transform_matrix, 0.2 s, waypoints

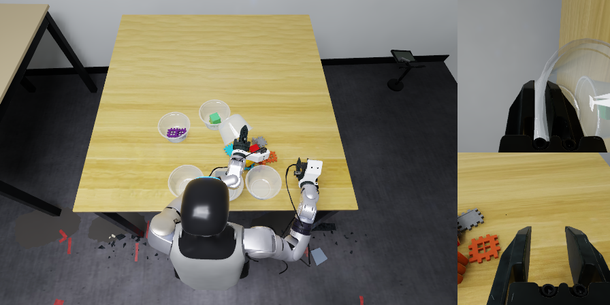R 330 -334 132, 96 -5 -27, -6 -100 -1, 29. L 426 -100 192, 99 -15 0, 0 2 -100, 9. Camera -119 -49 1028, 46 1 -89, 4 -100 1
right matrix: 0.274 -0.060 0.960 0.330 -0.027 -0.998 -0.055 -0.334 0.961 -0.011 -0.275 0.132; gripper: 0.029
left matrix: -0.148 0.002 0.989 0.426 -0.989 0.016 -0.148 -0.100 -0.016 -1.000 0.000 0.192; gripper: 0.009

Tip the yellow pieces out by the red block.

right matrix: 0.273 -0.061 0.960 0.330 -0.028 -0.998 -0.055 -0.334 0.962 -0.012 -0.274 0.132; gripper: 0.030
left matrix: -0.159 0.010 0.987 0.424 -0.987 0.025 -0.159 -0.103 -0.026 -1.000 0.006 0.192; gripper: 0.004
